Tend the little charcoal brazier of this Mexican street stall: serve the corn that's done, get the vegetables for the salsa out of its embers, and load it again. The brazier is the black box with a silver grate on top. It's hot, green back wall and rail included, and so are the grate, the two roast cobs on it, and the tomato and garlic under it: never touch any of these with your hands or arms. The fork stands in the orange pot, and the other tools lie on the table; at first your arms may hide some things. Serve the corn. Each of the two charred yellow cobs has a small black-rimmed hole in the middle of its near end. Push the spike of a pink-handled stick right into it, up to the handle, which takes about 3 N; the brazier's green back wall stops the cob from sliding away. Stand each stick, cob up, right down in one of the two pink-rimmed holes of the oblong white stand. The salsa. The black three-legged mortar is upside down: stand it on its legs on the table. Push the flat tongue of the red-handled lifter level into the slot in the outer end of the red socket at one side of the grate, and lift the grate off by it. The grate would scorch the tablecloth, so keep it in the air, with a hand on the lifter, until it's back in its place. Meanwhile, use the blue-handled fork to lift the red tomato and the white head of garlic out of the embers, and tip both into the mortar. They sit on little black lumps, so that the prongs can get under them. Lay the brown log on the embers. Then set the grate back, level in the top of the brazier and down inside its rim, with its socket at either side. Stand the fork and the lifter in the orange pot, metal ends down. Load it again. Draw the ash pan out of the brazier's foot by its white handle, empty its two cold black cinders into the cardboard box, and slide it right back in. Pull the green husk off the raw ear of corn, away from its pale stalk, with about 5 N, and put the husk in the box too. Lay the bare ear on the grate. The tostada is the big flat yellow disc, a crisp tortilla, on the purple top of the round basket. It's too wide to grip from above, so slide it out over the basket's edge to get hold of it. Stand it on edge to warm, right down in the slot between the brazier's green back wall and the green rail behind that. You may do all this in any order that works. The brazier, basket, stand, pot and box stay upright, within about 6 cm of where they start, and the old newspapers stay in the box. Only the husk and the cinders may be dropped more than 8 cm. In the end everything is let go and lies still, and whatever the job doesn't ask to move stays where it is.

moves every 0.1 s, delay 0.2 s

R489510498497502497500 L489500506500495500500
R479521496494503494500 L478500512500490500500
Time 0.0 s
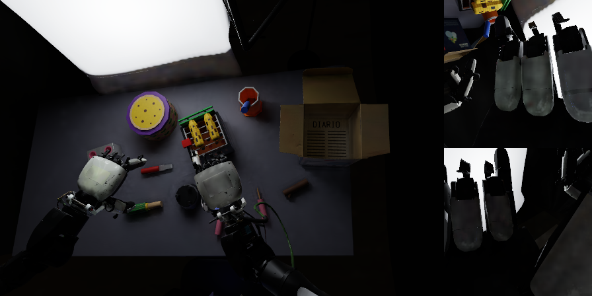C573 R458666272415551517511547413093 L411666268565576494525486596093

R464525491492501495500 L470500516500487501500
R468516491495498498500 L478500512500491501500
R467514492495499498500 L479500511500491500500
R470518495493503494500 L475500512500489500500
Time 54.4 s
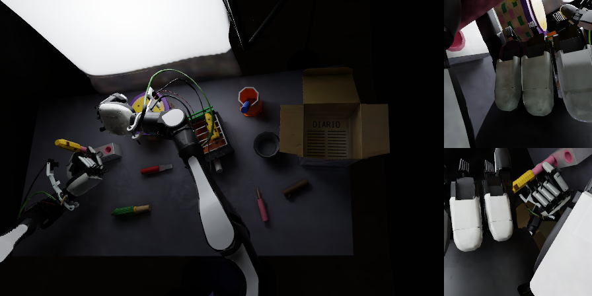C573 R395675323458589517591541510089 L348695297485567573598498522016

L501518493495499500490
L501518493495499500490
L501517494495500501490
L501516494495500501490
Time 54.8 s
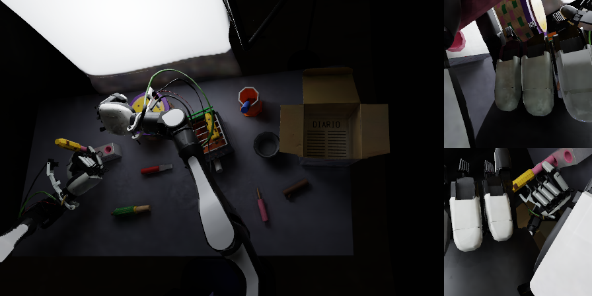C573 R395675323458589517591541510089 L348695297485566573598498522016

L501515494495500501490
L501516494495499500490
L501516494495499500490
L501515494495499500490
L501516493494500501490
L501516494494500501490
L501516494495500501490
L501515494495500501490
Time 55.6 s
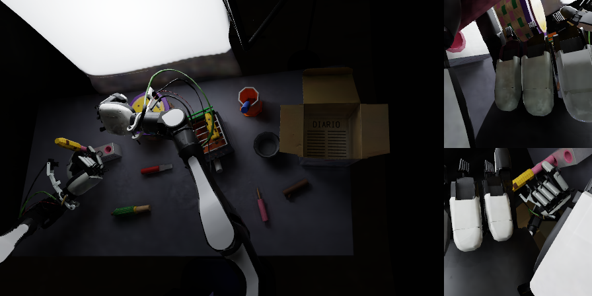C573 R395675323458589517591541510089 L347695297485566574597498522016

L501505493495500501490
L501494493495500501490
L501486494496500501490
L501479496
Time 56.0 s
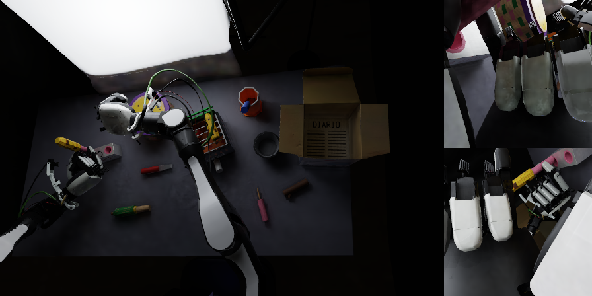C573 R395675323458589517591541510089 L348695297484568572597499523016

L501483499
L500489503
L499491504503500499490
L499490504503500499490
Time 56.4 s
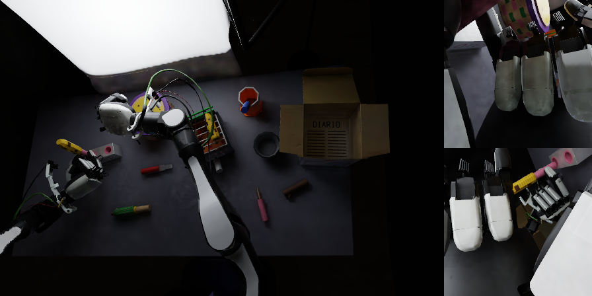C573 R395675323458589517591541510089 L349695294483573567597501523016

L499488504504501499490
L499488504504501499490
L499488504504500500490
L500491503
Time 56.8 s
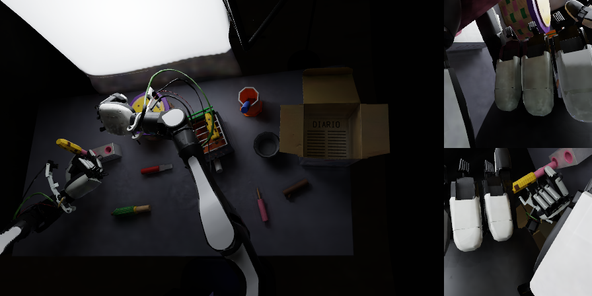C573 R395675323458589517591541510089 L348695294483573567597502523016

L500493503
L500497501
hold
hold
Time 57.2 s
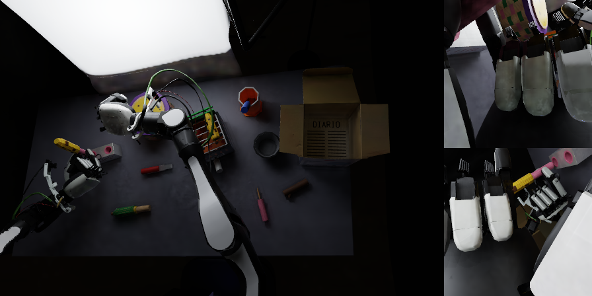C573 R395675323458589517591541510089 L348693294483571568597501523016

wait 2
L500500500505500499490
L501500499510500499490
L501503499506500499490
L501509497
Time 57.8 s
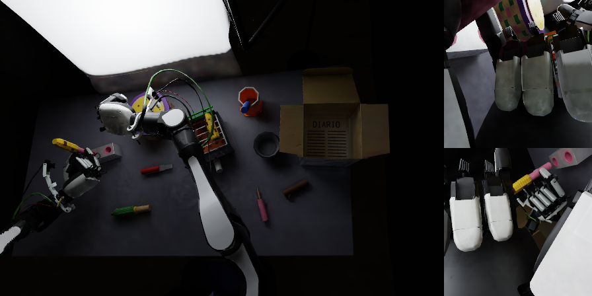C573 R395675323458589517591541510089 L348691295483567573597500523016

L500505499
hold
hold
hold
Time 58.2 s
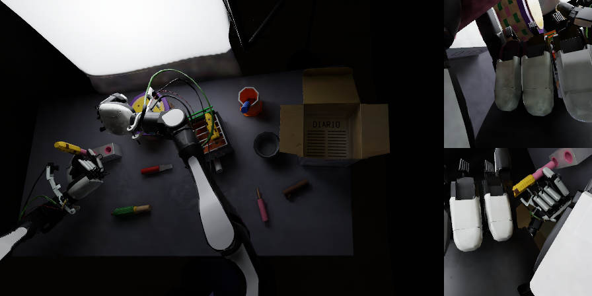C573 R395675323458589517591541510089 L349693294484565574597498523016

hold
L499501499
L498501499
L498504499
L499505500
L500506500
L501507499
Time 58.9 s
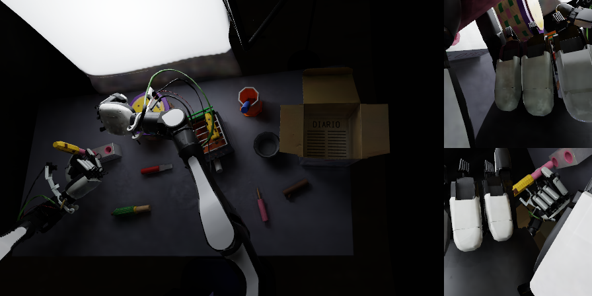C573 R395675323458589517591541510089 L348693295484565574597499523016

L501508500
L501508500
L501510499
L500513499
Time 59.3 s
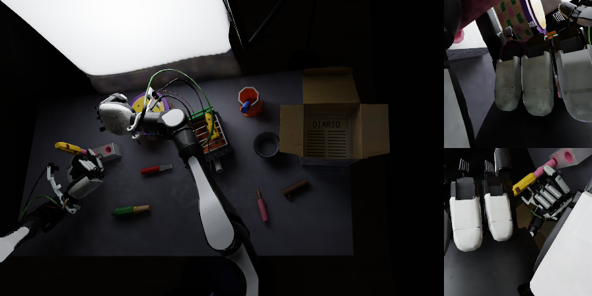C573 R395675323458589517591541510089 L348695295484564575597498522016

L500514498
L501516498
L501518497497499500490
L501519497496499500490
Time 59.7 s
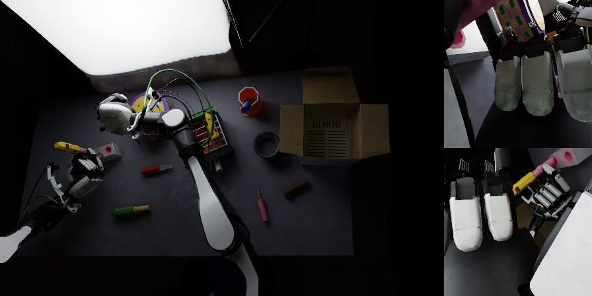C573 R395675323458589517591541510089 L348695296484562577598497522016

L501519496495499501490
L501519495495499501490
L501518495495499501490
L502518495494499501490
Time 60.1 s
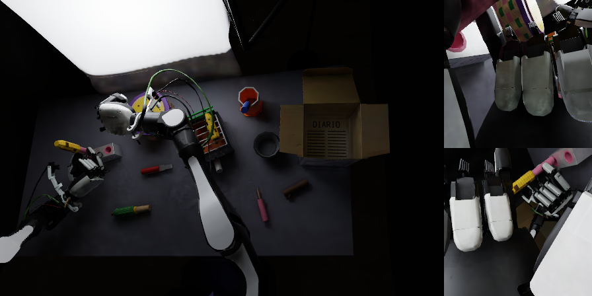C573 R395675323458589517591541510089 L347695296485560579597496522016

L501518494494499501490
L501519494494499501490
L501517495494500500490
L501516495495500500490
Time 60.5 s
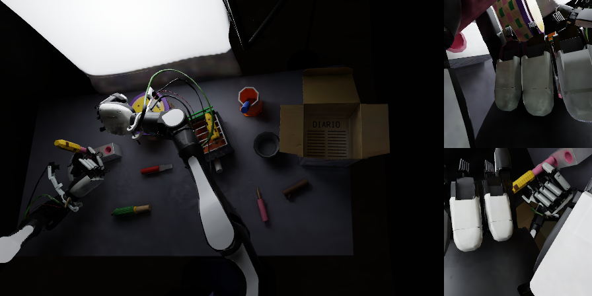C573 R395675323458589517591541510089 L347695296484560579597497522016

L501516494495500501490
L502517494495499501490
L502517494495499501490
L501516494495499500490
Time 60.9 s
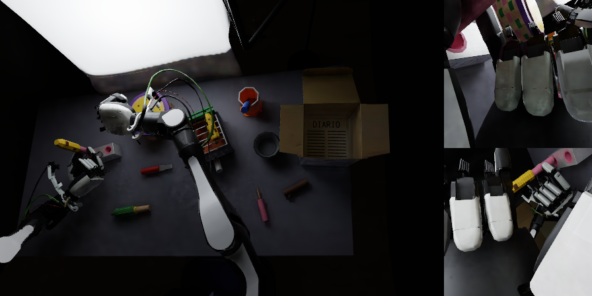C573 R395675323458589517591541510089 L347695297485560579598496522016

L501516494494500500490
L502517494494500500490
L501516494495500501490
L501516494495500501490
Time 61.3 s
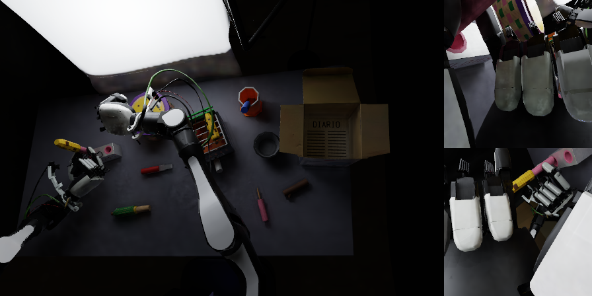C573 R395675323458589517591541510089 L347695297484560579597496522016

L502516494495500501490
L501505494495499501490
L501494494495499501490
L501486495495500500490
L501479496
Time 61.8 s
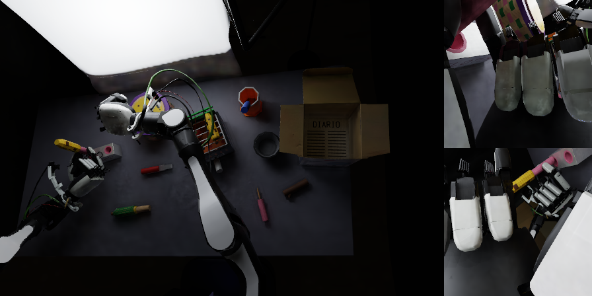C573 R395675323458589517591541510089 L347695296483561577597497523016

L501483499
L501489502504501500490
L500491504504501500490
L499489504504501500490
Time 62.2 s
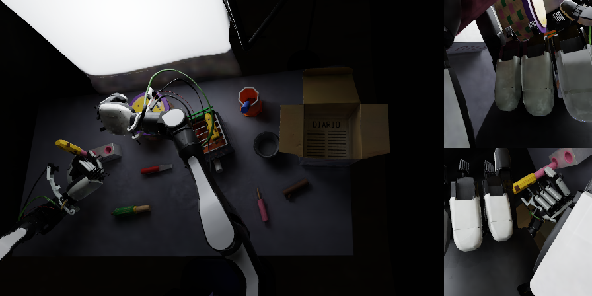C573 R395675323458589517591541510089 L348695293484568572597499523016

L500488504504500499490
L500488504504500499490
L500488504504501499490
L499488504504501500490
L500490503503500500490
L500494502
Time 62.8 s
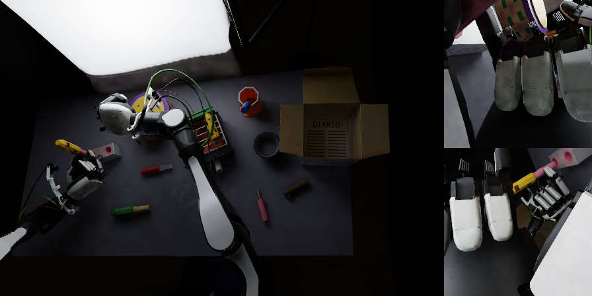C573 R395675323458589517591541510089 L348695294483567573597499523016

L500496501
L500497501
L500498501
hold
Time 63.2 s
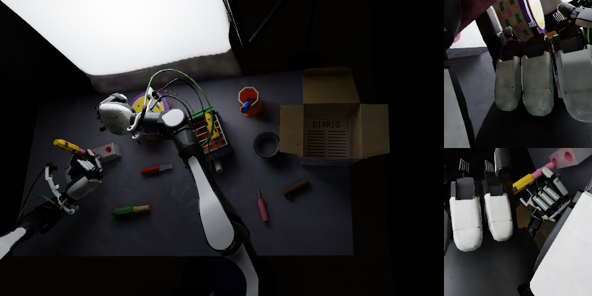C573 R395675323458589517591541510089 L348693294483566574597499523016

hold
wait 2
L501501500504500500490
L502503499508500500490
L502506499506500499490
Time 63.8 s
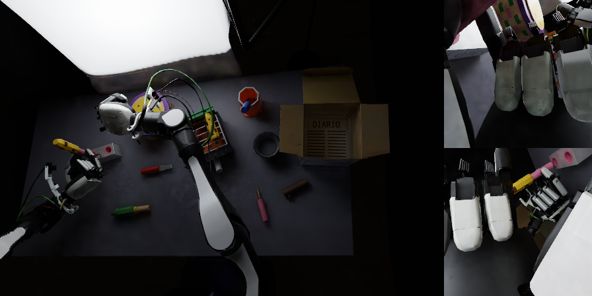C573 R395675323458589517591541510089 L348692294483564575597499523016

L502510498
L501507499
L500504500
hold
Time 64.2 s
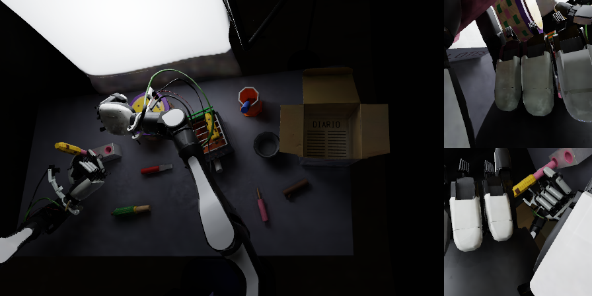C573 R395675323458589517591541510089 L349694294483560578597497523016

hold
hold
hold
L501501499
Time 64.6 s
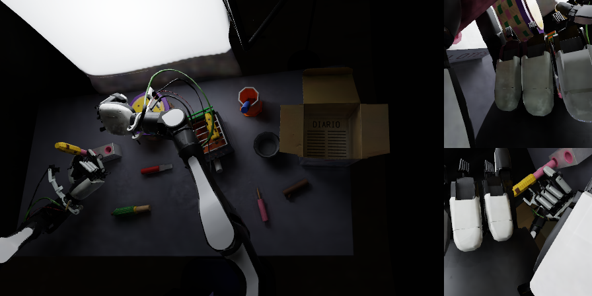C573 R395675323458589517591541510089 L348694294483559579597497523016

L501502498
L501503498
L500504498
L500504499
L499504500
L499506500
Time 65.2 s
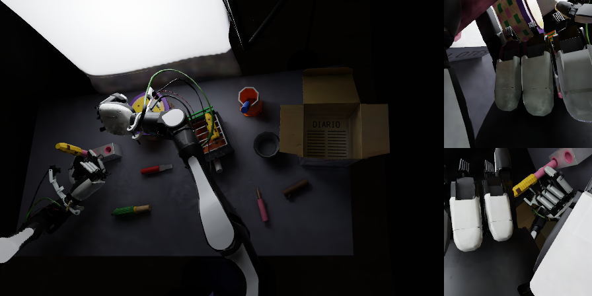C573 R395675323458589517591541510089 L349695294483559579597497523016

L500508499
L500507499
L500506498
L499504498
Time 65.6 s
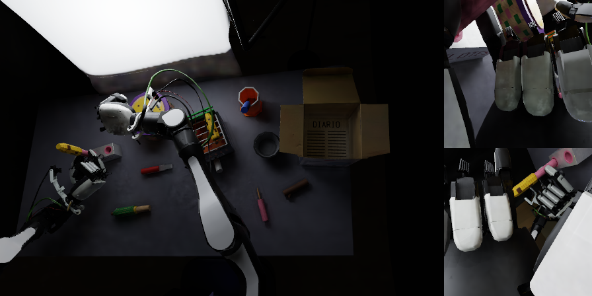C573 R395675323458589517591541510089 L349695294484558580597496522016

L500504499
L500504499
L500504499
L499503499
L499503499
L500503499
L500502499
L499502499
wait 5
L499501498
L498502498
L499502497
L499503498
L500504498
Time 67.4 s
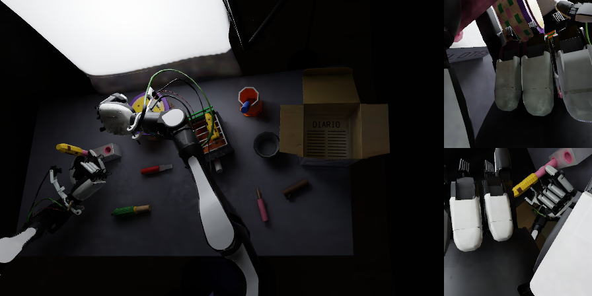C573 R395675323458589517591541510089 L348696294484558580597496522016

L500504499
L500504499
L500504499
L500504499
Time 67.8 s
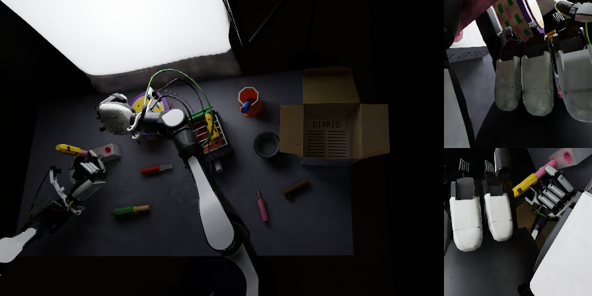C573 R395675323458589517591541510089 L348696294484558580597496522016

L500504499
L500503499
L500503499
L500503499
L500503499
L500503499
L500502499
L500502499
L500502499
L500502499
L500502500
L500502500
hold
L502492501
L503488503503501499490
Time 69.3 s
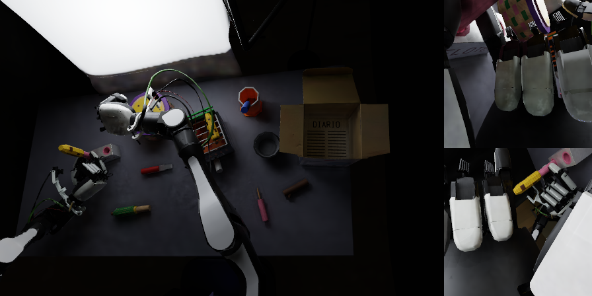C573 R395675323458589517591541510089 L348699293482561578597498524016

L502489503503501499490
L502491503502501499490
L502493502
L502494502
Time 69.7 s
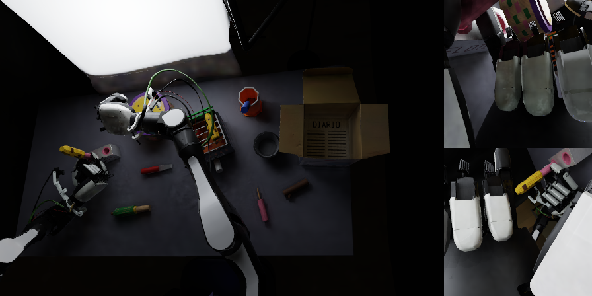C573 R395675323458589517591541510089 L348700293482561577597498524016

L501495501
L501496501
L501497501
L500498501
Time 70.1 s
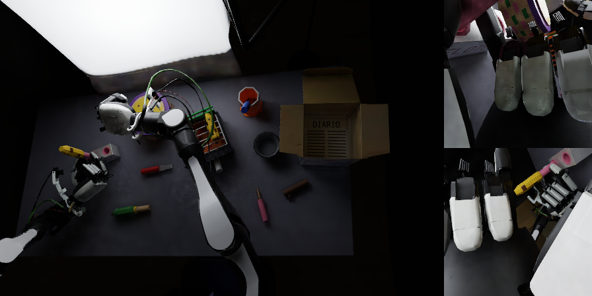C573 R395675323458589517591541510089 L348699293483561577597498524016

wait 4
L500502500
L500504500
L500506499
L499508499
L499507500
L499505500
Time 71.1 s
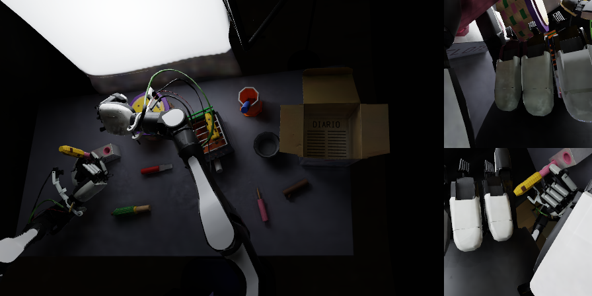C573 R395675323458589517591541510089 L348699293483560579597497523016

L498505499
L498505499
L498505499
L498505499
L499505499
L499503500
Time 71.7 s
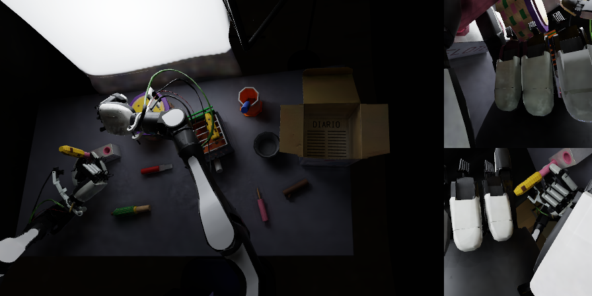C573 R395675323458589517591541510089 L348699293484559579597497523016

L499502500
hold
hold
hold
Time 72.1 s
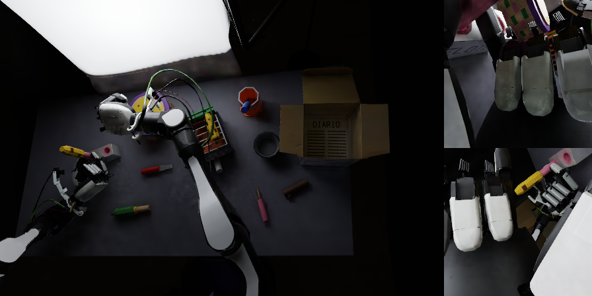C573 R395675323458589517591541510089 L348700293483560579597497523016

L500501500500500500520
L500500500500500500520
L500500500500500500516
L500499500500500500509
L500500500500500500506
L500500500500500500505
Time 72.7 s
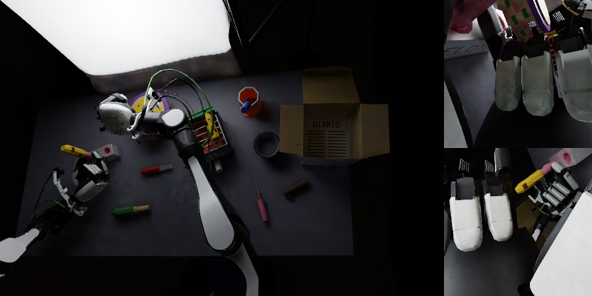C573 R395675323458589517591541510089 L348700293483560579597497523024

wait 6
R513495499499499500500 L503496488
R528491497 L505492476
R540486499500498500500 L508492469
R545484500 L513494477496501498500
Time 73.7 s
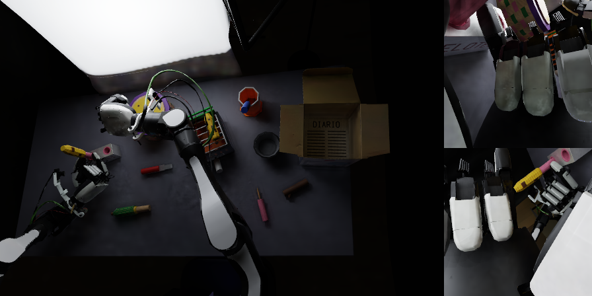C573 R397675322458589515591541511089 L349699291483559579597497523026

R545482499500500501500 L519496487494502497500
R542483495 L521496492494502497500
R540484493500499500500 L528496494493503497500
R539484492 L535498493490503497500
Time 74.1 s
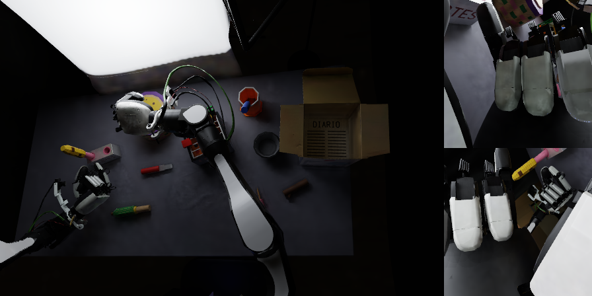C573 R411670321458590514590541512089 L354698283485563576598497522026

R539484492 L540498493489504496500
R528488495 L526498495493502497500
R528489494 L526500498494502498500
R530488490500500500500 L531504499491503499500
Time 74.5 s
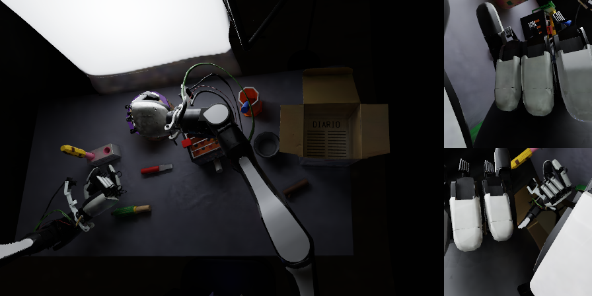C573 R424665318458590513590541513089 L367697281492573568598494518026

R534485487 L539503499490504499500
R527488494 L526501499494502499500
R528488494 L525502501493502499500
R529488490 L531505502490502499500
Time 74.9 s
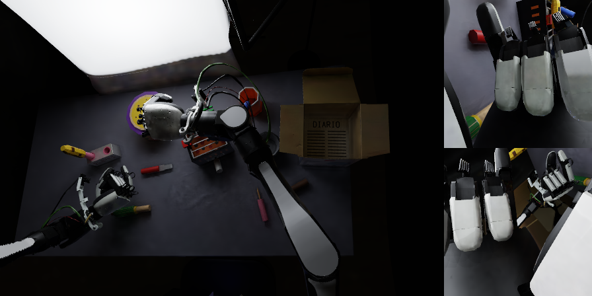C573 R434662314458590513590541514089 L378699281496580560599494515026

R533485486 L538504503490503499500
R526488492 L527502501494502499500
R527488492 L526501500494502500500
R529488488 L531502500491502500500
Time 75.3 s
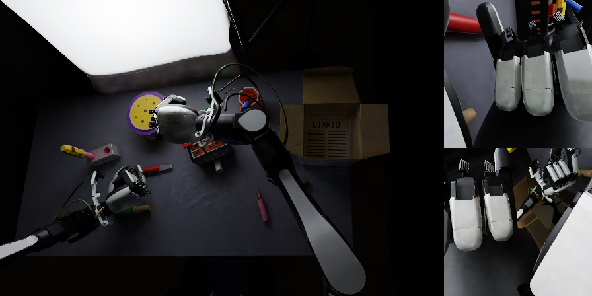C573 R443658311458590513590540514089 L388701282498587550599494513026

R534486485 L539500500491502499500
R526489491 L527499501495502499500
R527489491501502500500 L526499498494502499500
R528488487 L532500496492502499500
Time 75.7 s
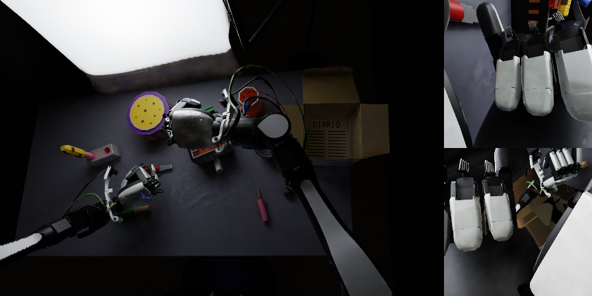C573 R454654307458590513590541514089 L401701282500592539599495512026

R533486483 L540497495492502499500
R526490490 L530498496495502499500
R526490490501502500500 L528499494494502499500
R527489486501502500500 L532500492492501499500
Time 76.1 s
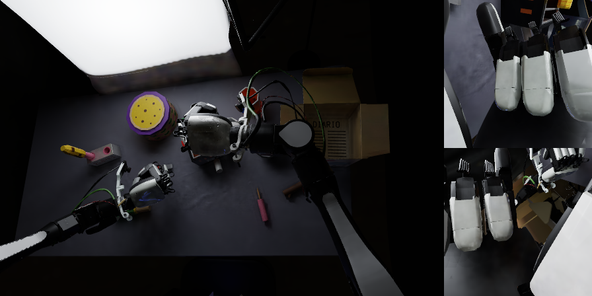C573 R462651302458590513591540513089 L410701282502595530599495511026

R532486483 L538497492492502499500
R525490489 L530497492495502499500
R526491489501503501500 L528498493496502500500
R528490485 L532501491492501500500
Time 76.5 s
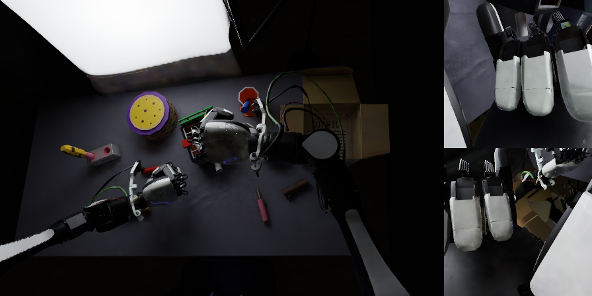C573 R472648298459590514591540512089 L421702280504598519599494511026

R533488481502502501500 L538500491491501500500
R525491488502502501500 L530498493495501499500
R512495495 L529498493496501500500
R503498499 L532500490493499501500
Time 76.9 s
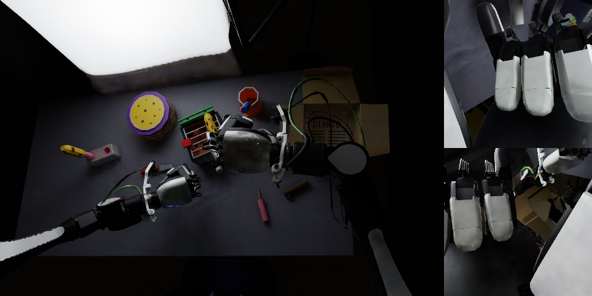C573 R482645293459590516591540511089 L433702277504600509599495511026

L537500490492499501500
L529499491495501499500
L529498492496501500500
L530498491494499501500
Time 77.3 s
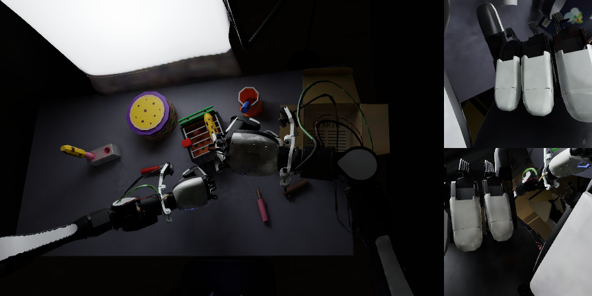C573 R485644291459589517591540510089 L446702273504600499599496512026

L536497490493498501500
L529497490495500500500
L529497489496500500500
L530498488495498500500
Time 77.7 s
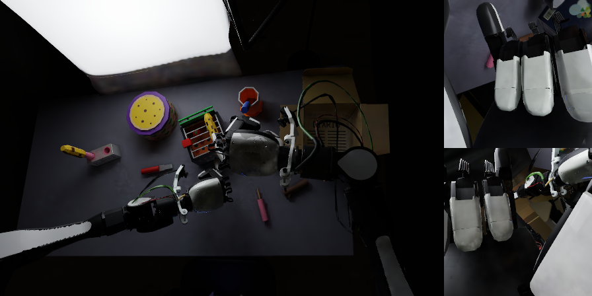C573 R485643291458589517591540510089 L457701270503600491599498513026

L534497488495497500500
L528496491
L528496492501501500500
L530499489497499500500
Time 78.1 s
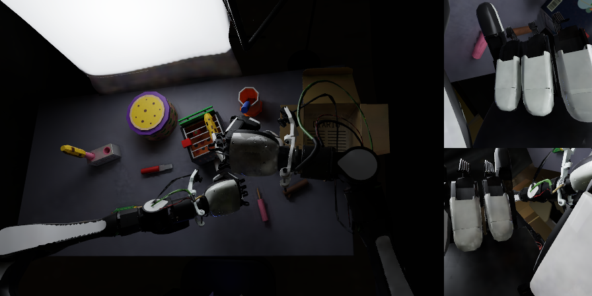C573 R485643291458589517591540510089 L468701265504598481599499517026

L534499487495498500500
L527499488497500499500
L527501487497499499500
L530503487496498499500
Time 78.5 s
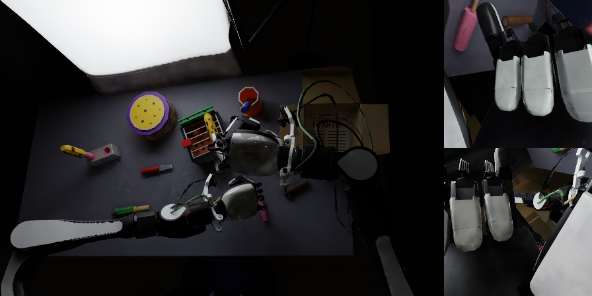C573 R485643291458589517591540510089 L479700261504597478598500519026

L531504488496498500500
L526502488
L522502489498499499500
L519503491498498500500
